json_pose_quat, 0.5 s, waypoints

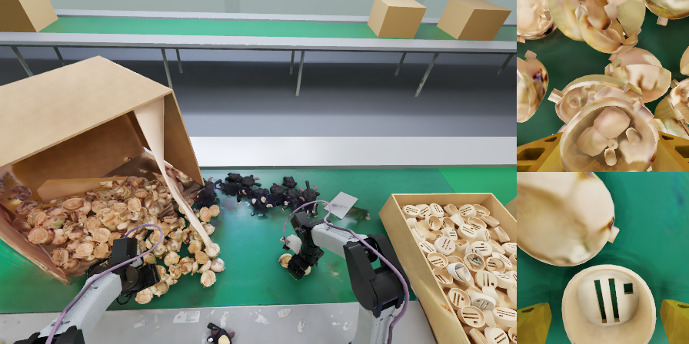R 310 -203 21, -1 -1 -100, 67 -74 0, 74. L 253 336 71, 31 4 -95, 41 -91 10, 50. Camera -66 2 907, 69 -5 -72, -4 -100 3
{"right": {"position": [0.310, -0.203, 0.021], "rotation": [0.002, 0.932, 0.362, -0.005], "gripper": 0.074}, "left": {"position": [0.253, 0.336, 0.071], "rotation": [0.015, 0.964, 0.216, 0.157], "gripper": 0.050}}

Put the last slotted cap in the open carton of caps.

{"right": {"rotation": [0.002, 0.932, 0.363, -0.004], "gripper": 0.033}, "left": {"position": [0.249, 0.336, 0.060], "rotation": [0.016, 0.965, 0.216, 0.148], "gripper": 0.067}}
